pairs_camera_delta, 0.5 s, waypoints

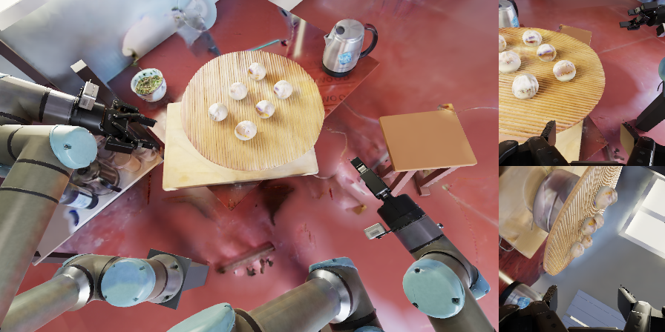R 275 -4 600, -42 -76 50, -56 -22 -80, 68. L -255 -82 624, 79 20 58, 17 83 -52, 73. Camera 884, -11 -38 -92

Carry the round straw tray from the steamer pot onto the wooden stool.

R: position x=-60 y=-3 z=+63 rotation rx=+7.9 ry=-14.2 rz=+14.8 grip=-2 | L: position x=+9 y=+16 z=+22 rotation rx=-36.0 ry=+14.2 rz=-23.7 grip=-8
